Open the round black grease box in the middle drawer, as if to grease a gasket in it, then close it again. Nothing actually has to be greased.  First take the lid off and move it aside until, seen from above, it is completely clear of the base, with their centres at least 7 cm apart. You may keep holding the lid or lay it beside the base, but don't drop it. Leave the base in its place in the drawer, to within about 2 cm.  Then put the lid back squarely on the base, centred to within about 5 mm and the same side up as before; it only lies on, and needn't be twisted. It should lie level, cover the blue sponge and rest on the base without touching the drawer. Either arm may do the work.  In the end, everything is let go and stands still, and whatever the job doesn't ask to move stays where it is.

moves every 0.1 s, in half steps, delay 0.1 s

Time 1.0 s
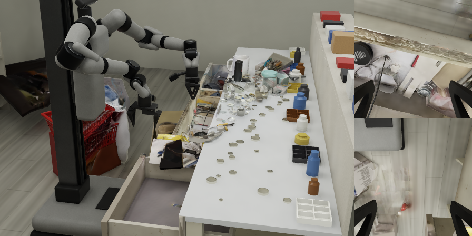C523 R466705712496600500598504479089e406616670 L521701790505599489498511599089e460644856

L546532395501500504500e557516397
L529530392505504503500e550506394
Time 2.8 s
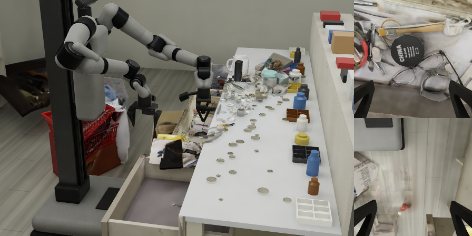C523 R466705712496600500598504479089e406616670 L530711754501600500503500600089e475643818

L498514498500498502495
L495524497500498502495
L492530491
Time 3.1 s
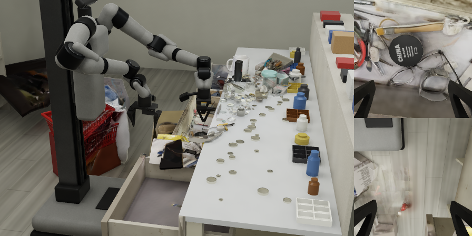C523 R466705712496600500598504479089e406616670 L531713755501600501502499600086e475643817

L492530489498498502500
L492530489498496502500e501500485
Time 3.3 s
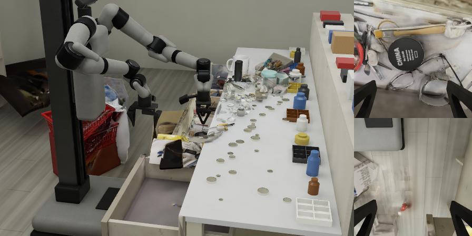C523 R466705712496600500598504479089e406616670 L530716754500600501502499600084e475645816

L492532489e501498485
L494520493498498502500
